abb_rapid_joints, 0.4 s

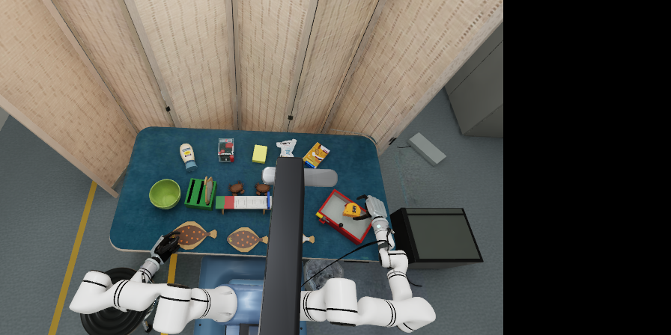R joints -6 -83 68 -76 51 -4 -135, 403 -475 107, 24 66 -71, 94 -33 0, 88, tips -32 50 140, -35 153 137, -30 80 72, -46 84 67, -64 89 60. L joints -10 -70 13 -84 99 66 -120, 257 330 138, 64 -58 50, 67 11 -73, 22, tips 34 82 133, 39 119 131, 32 81 71, 49 85 65, 65 90 57. Camera 4 31 1297, 45 -1 -89, 2 -100 2
T_ROB_R: MoveAbsJ [-5.5,-82.8,67.9,-76.4,50.7,-4.3,-135.0], vmax, fine, tool0;
T_ROB_R: g_MoveTo 88.5;
T_ROB_R: Set_thumb [-31.8,50.3,140.0];
T_ROB_R: Set_index [-34.6,153.4,136.8];
T_ROB_R: Set_middle [-29.5,79.8,72.2];
T_ROB_R: Set_ring [-46.4,83.5,66.6];
T_ROB_R: Set_little [-63.7,88.8,60.0];
T_ROB_L: MoveAbsJ [-9.6,-70.3,12.8,-84.4,99.2,65.8,-119.7], vmax, fine, tool0;
T_ROB_L: g_MoveTo 21.8;
T_ROB_L: Set_thumb [33.5,81.8,132.7];
T_ROB_L: Set_index [38.8,119.4,131.3];
T_ROB_L: Set_middle [32.1,80.6,71.4];
T_ROB_L: Set_ring [49.1,85.2,65.1];
T_ROB_L: Set_little [65.5,90.2,57.4];

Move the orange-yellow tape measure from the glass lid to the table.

T_ROB_R: MoveAbsJ [-4.8,-85.8,68.1,-74.4,49.6,-4.7,-136.3], vmax, fine, tool0;
T_ROB_R: g_MoveTo 95.0;
T_ROB_R: Set_thumb [-31.8,50.9,140.0];
T_ROB_R: Set_index [-34.6,153.3,136.8];
T_ROB_L: g_MoveTo 27.6;
T_ROB_L: Set_thumb [33.4,82.6,132.4];
T_ROB_L: Set_index [38.7,118.7,131.0];
